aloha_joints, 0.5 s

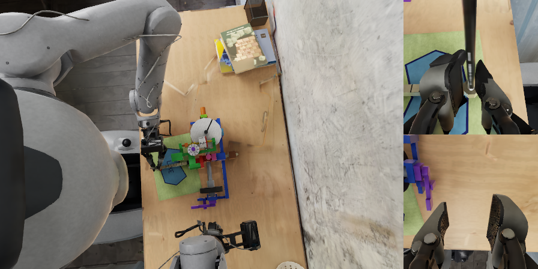R joints 55 -71 -71 -126 82 28 2, 344 -193 175, 23 0 -97, 5 -100 1, 42. L joints 11 -63 70 -100 32 20 52, 152 38 59, 3 -96 -29, -100 -4 1, 7. Camera 310 -26 949, 2 19 -98, 99 -10 0
[0.191, -1.093, 1.229, -1.746, 0.561, 0.345, 0.915, 0.06, 0.957, -1.237, -1.242, -2.197, 1.434, 0.485, 0.034, 0.35]

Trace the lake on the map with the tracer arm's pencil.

[0.198, -1.098, 1.220, -1.737, 0.557, 0.341, 0.916, 0.18, 0.957, -1.237, -1.242, -2.197, 1.434, 0.485, 0.034, 0.35]
